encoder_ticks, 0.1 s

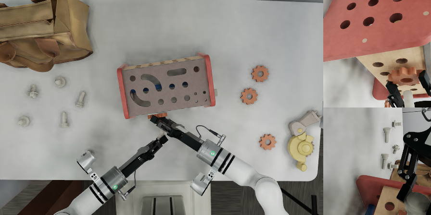R joints 4 116 -109 -77 -86 -41 -6, 359 10 121, 47 81 -36, 10 36 93, 48. L joints 16 -116 120 92 88 31 -177, 302 8 131, 56 -74 -37, 19 -32 93, 25. Camera 489 4 858, -13 0 -99, 0 -100 0
2094,3370,805,1173,1066,1577,1981,48,2227,733,3417,3094,3045,2400,30,25

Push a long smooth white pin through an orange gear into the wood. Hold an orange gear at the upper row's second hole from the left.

2097,3363,798,1175,1075,1584,1978,38,2225,734,3418,3092,3046,2400,28,13
